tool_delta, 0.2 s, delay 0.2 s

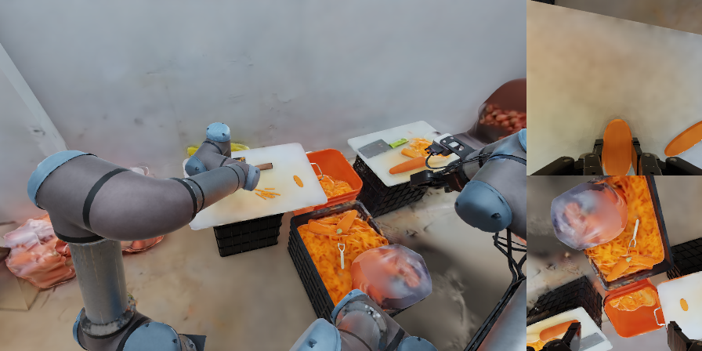R 456 540 465, -1 88 47, -100 -4 6, 88. L -132 860 707, -2 100 7, -91 1 -43, 32. Camera 1326, 3 74 67, 100 -3 0

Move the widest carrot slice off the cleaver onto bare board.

L501500505500500501468
